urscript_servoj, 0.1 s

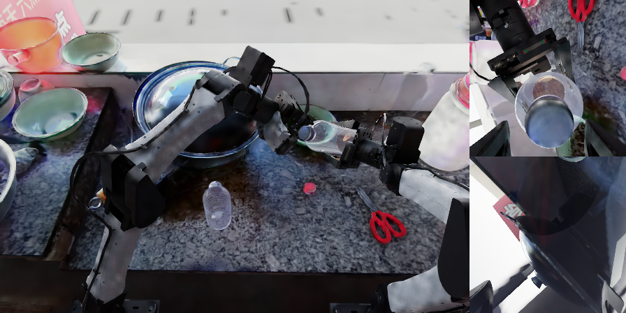R joints -6 86 45 15 -48 109, 403 -223 191, 67 68 -29, -61 29 -74, 77. L joints -40 127 133 -53 41 111, 357 -129 273, -2 -83 -55, -23 54 -81, 54. Camera -116 9 791, 60 2 -80, 2 -100 -1
servoj([-0.0964, 1.4972, 0.7845, 0.2606, -0.8355, 1.9108]) # right
rq_move(55) # right
servoj([-0.6947, 2.2205, 2.3263, -0.9227, 0.7108, 1.9345]) # left
rq_move(115) # left

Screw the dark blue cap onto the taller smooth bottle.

servoj([-0.0931, 1.4965, 0.7852, 0.2619, -0.8381, 1.9104]) # right
rq_move(84) # right
servoj([-0.6999, 2.2570, 2.3622, -0.9235, 0.6997, 1.9230]) # left
rq_move(157) # left
